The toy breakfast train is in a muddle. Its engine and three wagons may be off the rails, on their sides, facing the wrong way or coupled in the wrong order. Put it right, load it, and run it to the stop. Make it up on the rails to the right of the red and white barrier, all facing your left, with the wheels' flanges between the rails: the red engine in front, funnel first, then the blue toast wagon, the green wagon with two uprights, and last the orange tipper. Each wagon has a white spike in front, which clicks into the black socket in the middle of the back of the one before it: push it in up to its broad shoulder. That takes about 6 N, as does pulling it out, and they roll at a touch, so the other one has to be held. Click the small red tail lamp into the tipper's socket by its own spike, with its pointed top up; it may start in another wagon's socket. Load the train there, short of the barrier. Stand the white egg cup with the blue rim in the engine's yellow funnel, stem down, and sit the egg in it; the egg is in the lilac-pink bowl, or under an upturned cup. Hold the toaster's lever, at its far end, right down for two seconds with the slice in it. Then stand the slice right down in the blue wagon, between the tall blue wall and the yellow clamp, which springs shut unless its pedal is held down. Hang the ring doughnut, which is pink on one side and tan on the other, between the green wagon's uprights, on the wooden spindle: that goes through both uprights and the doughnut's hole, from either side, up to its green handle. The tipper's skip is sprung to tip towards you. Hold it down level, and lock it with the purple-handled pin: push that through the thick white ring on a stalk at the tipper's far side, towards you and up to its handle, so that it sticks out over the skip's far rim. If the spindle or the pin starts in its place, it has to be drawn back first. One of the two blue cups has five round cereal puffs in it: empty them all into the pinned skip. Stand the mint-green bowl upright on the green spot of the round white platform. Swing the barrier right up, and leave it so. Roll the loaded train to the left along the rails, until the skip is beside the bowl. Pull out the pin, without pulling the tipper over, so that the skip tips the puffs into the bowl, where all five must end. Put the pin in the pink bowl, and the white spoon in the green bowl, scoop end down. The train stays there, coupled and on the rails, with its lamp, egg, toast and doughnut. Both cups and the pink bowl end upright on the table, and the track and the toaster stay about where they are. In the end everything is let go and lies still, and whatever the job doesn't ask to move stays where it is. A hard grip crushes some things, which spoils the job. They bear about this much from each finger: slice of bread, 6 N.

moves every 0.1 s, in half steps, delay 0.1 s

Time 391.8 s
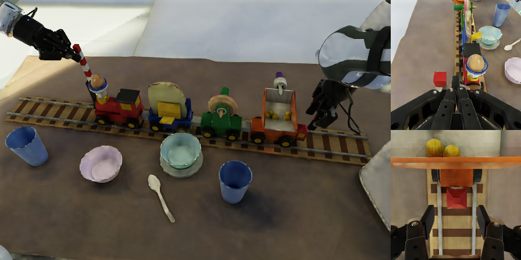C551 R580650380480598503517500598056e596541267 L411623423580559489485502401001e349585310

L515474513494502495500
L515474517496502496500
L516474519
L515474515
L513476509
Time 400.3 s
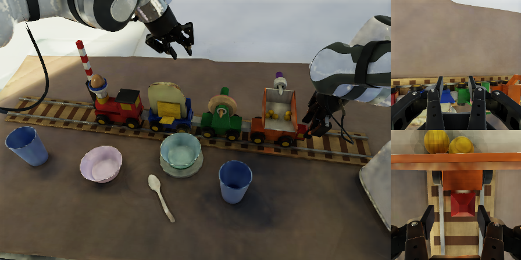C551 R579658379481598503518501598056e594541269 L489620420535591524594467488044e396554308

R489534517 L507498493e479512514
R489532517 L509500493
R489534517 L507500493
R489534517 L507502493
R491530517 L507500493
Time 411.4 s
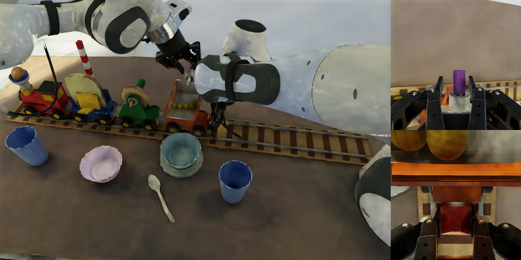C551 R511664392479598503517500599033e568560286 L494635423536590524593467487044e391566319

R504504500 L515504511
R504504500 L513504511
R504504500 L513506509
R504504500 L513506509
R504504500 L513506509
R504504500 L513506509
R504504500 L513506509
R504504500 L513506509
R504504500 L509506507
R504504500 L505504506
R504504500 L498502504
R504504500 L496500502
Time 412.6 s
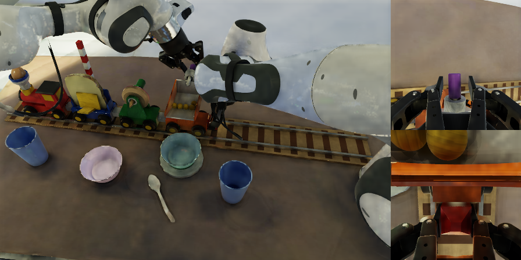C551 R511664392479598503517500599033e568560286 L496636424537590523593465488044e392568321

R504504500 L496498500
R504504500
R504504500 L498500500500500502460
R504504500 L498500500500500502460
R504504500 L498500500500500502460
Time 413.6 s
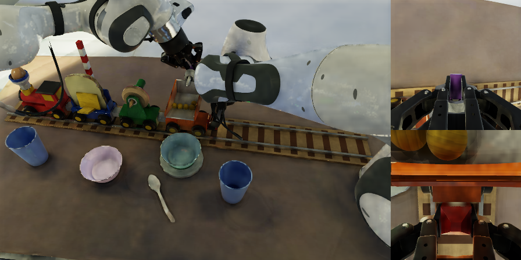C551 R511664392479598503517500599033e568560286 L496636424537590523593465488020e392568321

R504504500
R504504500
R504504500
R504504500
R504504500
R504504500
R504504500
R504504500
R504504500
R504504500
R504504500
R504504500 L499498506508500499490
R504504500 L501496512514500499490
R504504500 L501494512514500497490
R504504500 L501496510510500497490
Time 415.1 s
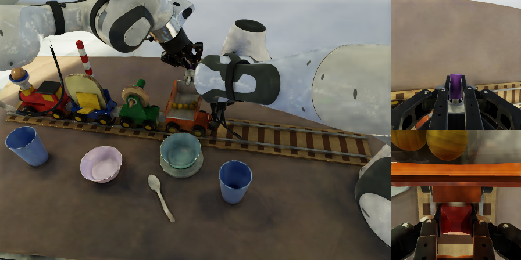C551 R511664392479598503517500599033e568560286 L496636425536590525593466486020e392568321

R504504500 L501496508508500497490e486508505
R504504500 L501498512508500499490e487514509
R504504500 L503496512506498497490
R504504500 L503498514
R504504500 L506500518499500494490
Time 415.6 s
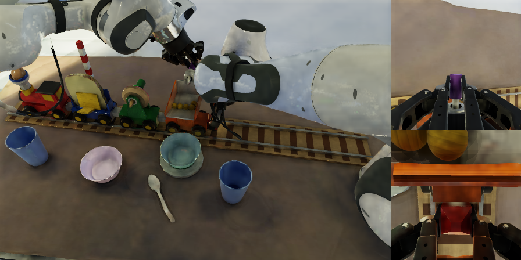C551 R511664392479598503517500599033e568560286 L496635427535589529594468485020e393568322

R504504500 L506500524499500492490
R504504500 L506500526499500492490e488540527
R504504500 L507500530499502494490e489544531
R504504500 L508500527497502494490
R504504500 L508500527497500492490
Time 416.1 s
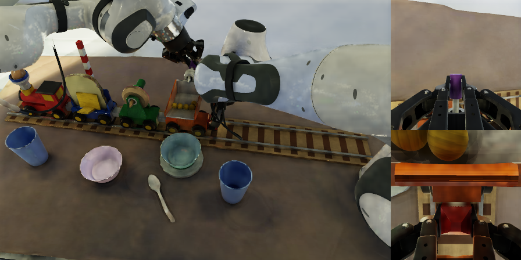C551 R511664392479598503517500599033e568560286 L496635430535589531594469485020e393570323

R504504500 L508500525497500492490
R504504500 L508500523497502494490
R504504500 L508502521496502496490e496544528
R504504500 L508502523e498546528
R504504500 L508502523495502494490
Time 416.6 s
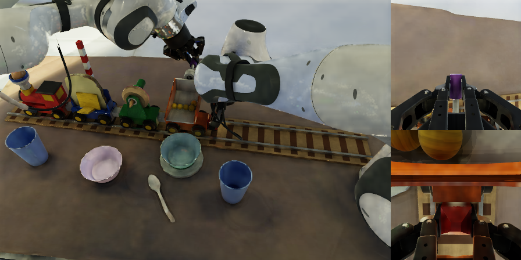C551 R511664392479598503517500599033e568560286 L497635434535589531594469485020e394574326

R504504500 L508502525497502492490
R504504500 L508500525497502492490
R504504500 L508500523497502494490
R504504500 L510500521497504494490e500544524
R504504500 L512498521497504494490e502546524
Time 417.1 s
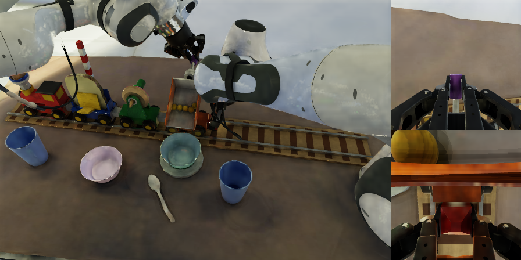C551 R511664392479598503517500599033e568560286 L497636437534589531594468486020e395578328

R504504500 L514498521497504492490
R504504500 L514496523495504490490
R504504500 L514494521497504492490
R504504500 L513492515497504492490
R504504500 L513490507497504492490e497530514
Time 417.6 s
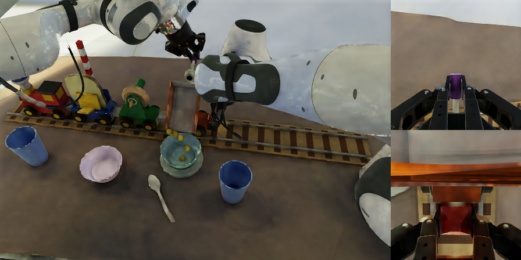C551 R511664392479598503517500599033e568560286 L497637441534589531594469487020e397582331

R504504500 L510490503497504494490
R504504500 L510488501497504492490
R504504500 L508488501497504492490
R504504500 L508488501497504492490
R504504500 L508488501497504492490
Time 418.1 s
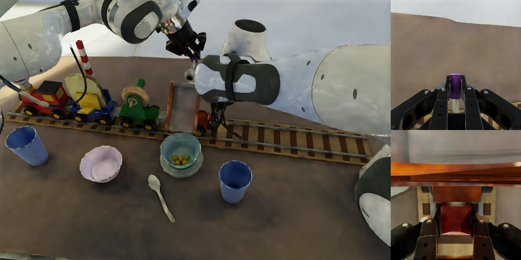C551 R511664392479598503517500599033e568560286 L498637442534589531594469486020e397584331

R504504500 L508488501499504492490
R504504500 L510488501499504492490
R504504500 L510488499497504492490
R504504500 L510488499497504492490
R504504500 L510488499497504492490
R504504500 L510488499497504492490
R504504500 L510488499497504492490
R504504500 L508490501499504492490
R504504500 L504496502499504494490
R504504500
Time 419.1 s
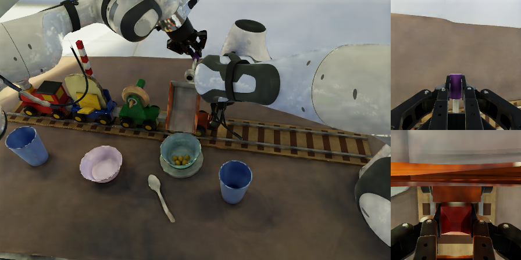C551 R511664392479598503517500599033e568560286 L499636442536588530593467486020e397585332

R504504500
R504504500 L496496496
R504504500 L496494496
R504504500 L496496496
R504504500 L496498496
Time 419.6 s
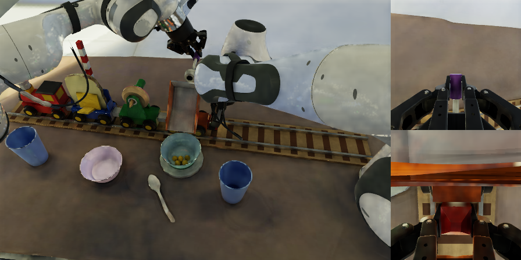C551 R511664392479598503517500599033e568560286 L499636442538588529593465485019e397586332

R504504500 L498498496
R504504500 L498498496
R504504500 L498498496
R504504500500500498523 L498500496
R504504500500500498523 L496500496
R504504500500500500523 L498500496
R502502500500500500516 L498500496
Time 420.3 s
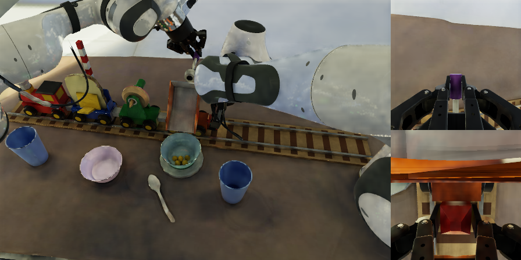C551 R512665392480598503517501599046e568560286 L499636442538588529593465485019e397586332

R496490500 L497500494
R492480503 L497500494
R490474503 L497500494
R490474503 L497502494
R490474503 L497502494
R490474503 L499502494
R492476503 L499502494
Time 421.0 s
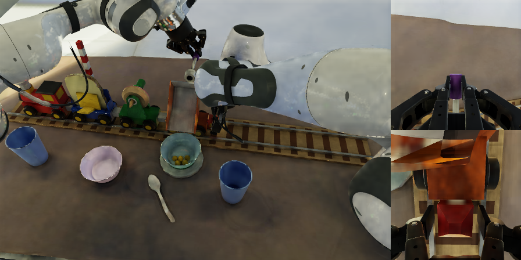C551 R513668392481598502517501599056e568561287 L499635442538588529593465485019e397586332

R494480499 L499502494
R501464494 L500480496
R507446491 L500458500
R529414485500502502500 L485432485496496502490
R550390476498506500500 L468414473492490503490
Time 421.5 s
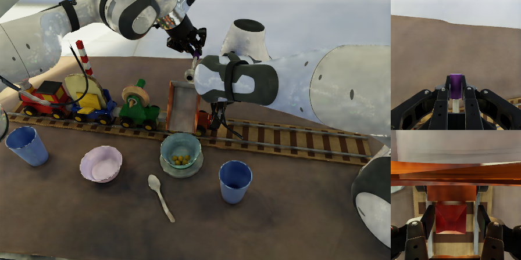C551 R512663394481598504517499599056e569560286 L499633442538588529592465485019e396585332

R569394466496508498500 L448432450490486505490
R582412455494510499500 L436454431486480505490
R588434448494510499500 L430480414484480505490e420440455
R566462452494508501500 L445500422484484505490e435454463
R564468452494508501500 L447510418484484505490
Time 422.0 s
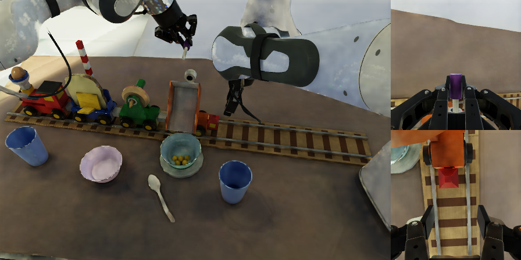C551 R524646392483598505522499597056e576552279 L491622436536589528593465493019e390579328

R568466452494508499500 L447514416484482505490
R578460451494510499500 L442516409482480506490
R562464456494508501500 L453514422484482505490
R566460454494508501500 L447514418485482507490
R570458452494508501500 L444516414483480508490
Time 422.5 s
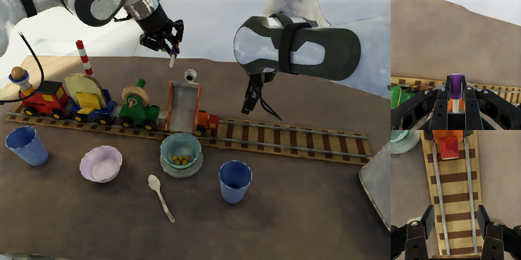C551 R536640388485599504528500596056e582546274 L482621425533591525594465502019e378574322

R578454449494510499500 L438518405481478508490
R560464455496508500500 L449520422483482508490
R562460454496508500500 L445522418483480510490
R566460452496508500500 L442526415483478510490
R576456449494510499500 L438526405481476510490
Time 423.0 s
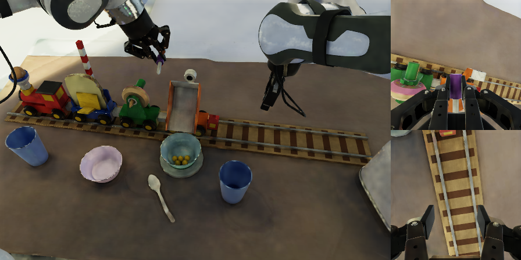C551 R548633384488599504534501594056e588542268 L472620414529593522594468512019e369569314

R559466457496506500500 L451526422483480508490
R560462455496506500500 L447528420483480508490
R564462454496508500500 L445532416481478508490
R574458451496510500500 L438534407479476508490
R557466457496508502500 L451534424481480508490
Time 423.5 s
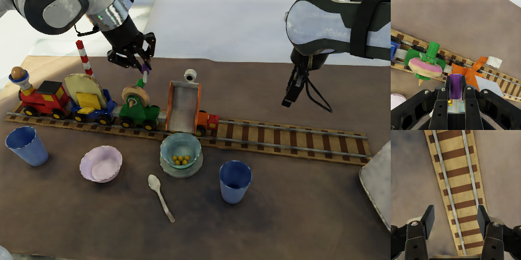C551 R561626381491600503539501592056e594539263 L463619402525595519593471522019e362565305

R558462455496508502500 L449540422481478508490e487462437
R562460452496508500500 L449546418481476510490e488462435
R572458452496508498500 L442552409479472510490
R555466457498506500500 L453548424481478510490
R556466455498506500500 L451558424481476510490
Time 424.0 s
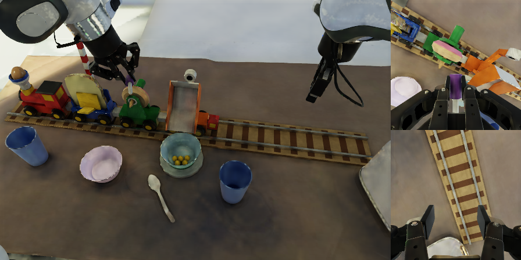C551 R573619377493600502545501589056e600537257 L453620391521596516591475533019e356562295

R560464455498508500500 L451568422479474510490
R570460452498510500500 L448578412477472510490
R553468457498506502500 L461568425479478508490
R554466455498506502500 L462576427478476506490
R558464455498506500500 L462584427476474506490
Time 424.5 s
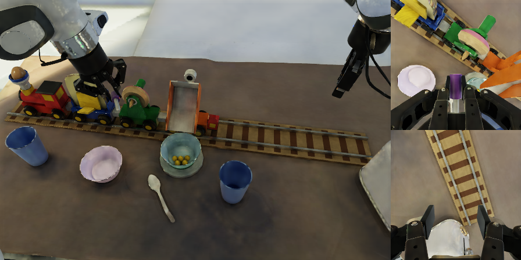C551 R586612373495600502551501586056e605536252 L444626382515598513588481543019e351561287

R568460452498508498500 L457594421476472506490e502480456
R551468459498506500500 L468580432478478506490e507480463
R553464459498506502500 L470586434480476506490
R559462459498508500500 L470592436480474506490
R569456458498510498500 L468604434480472506490
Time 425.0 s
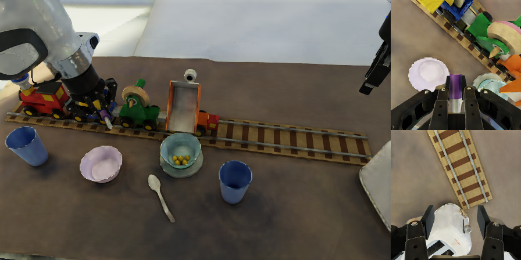C551 R598606368497600501555500583056e609536247 L437635373510599508584487553019e348560281

R551464465498506500500 L475590446482476506490
R549462466498506500500 L471596448484476505490
R551460465498506500500 L467602447485474507490
R557458465498506500500 L463610443483472508490e528468479
R542466470 L468594455487476507490e529470483
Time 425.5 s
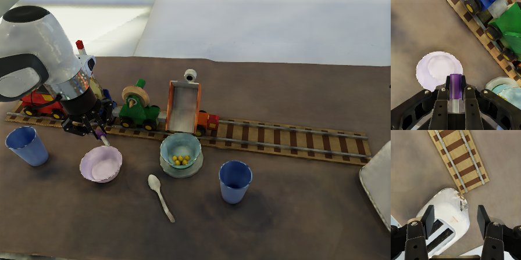C551 R610599364500600500561500580056e612536243 L433646365507600503579492561019e348560277

R536470473500504500500 L473592462489478507490
R528476476 L475590468489480507490
R524478476 L477590470489482507490
R516484479500500502500 L480578476490484505490
R508488481 L484572479492486505490
